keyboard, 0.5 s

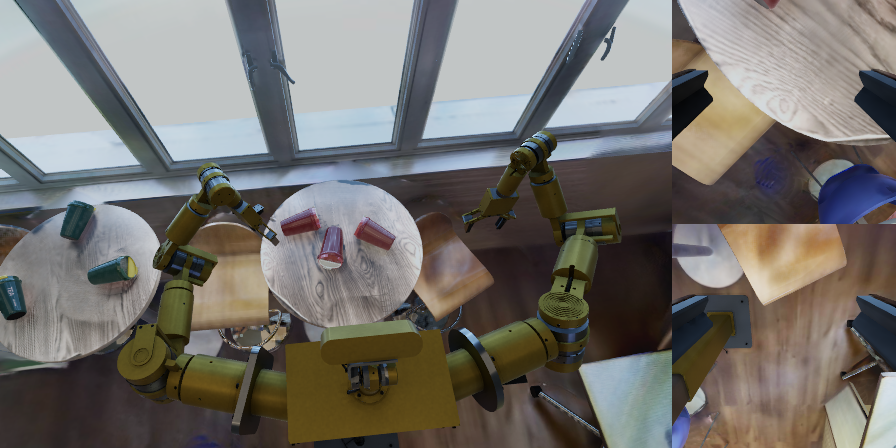R 464 1186 594, 2 100 -2, 99 -2 10, 91. L -264 1195 579, 22 97 -2, 76 -18 -63, 91. Camera 1318, -2 89 46, 100 2 0

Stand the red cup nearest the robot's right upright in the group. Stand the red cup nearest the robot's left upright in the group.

L> d69 f21 w53 i7 e20 j2
